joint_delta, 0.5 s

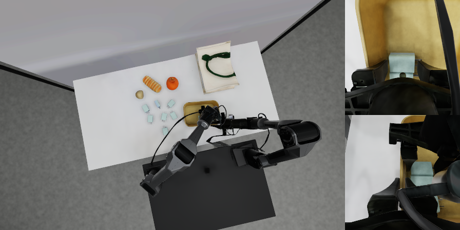R joints -5 121 -26 99 51 -3, 230 -127 63, 12 78 -61, 99 -11 5, 8. L joints -52 145 -111 -5 63 47, 281 -76 33, -9 -2 -100, 99 -11 -9, 56. Camera 291 124 895, 6 -1 -100, -20 -98 -1

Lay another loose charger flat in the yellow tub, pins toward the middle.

R500500500500500500494 L513444521506530498498
